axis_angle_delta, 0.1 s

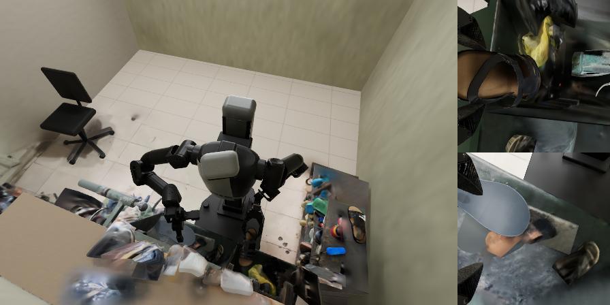R 286 -201 160, 11 9 -99, 92 36 14, 92. L 164 192 54, 89 2 -45, 3 -100 1, 73. Camera 607 169 1533, -57 -16 -81, -26 96 0

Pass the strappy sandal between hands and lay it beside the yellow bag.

right position: 0.0 0.0 0.0; rotation: -0.40 -0.70 0.60 0.1
left position: 1.9 -0.6 -1.4; rotation: -0.04 0.91 0.41 2.2; gripper: 4.7
